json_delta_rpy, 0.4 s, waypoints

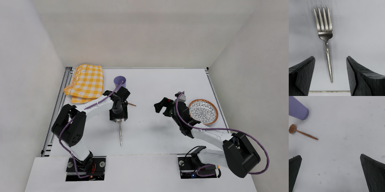R 304 -123 130, 88 34 -34, 11 -83 -54, 96. L 252 135 60, 23 -1 -97, 8 -100 3, 53. Camera -192 15 950, 57 -3 -82, -2 -100 2

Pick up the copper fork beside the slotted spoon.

{"right": {"position": {"x": 0.1, "y": 0.0, "z": 0.1}}, "left": {"position": {"x": -17.4, "y": 5.8, "z": -7.3}, "rotation": {"roll": 1.9, "pitch": 1.9, "yaw": 2.4}, "grip": 0.54}}
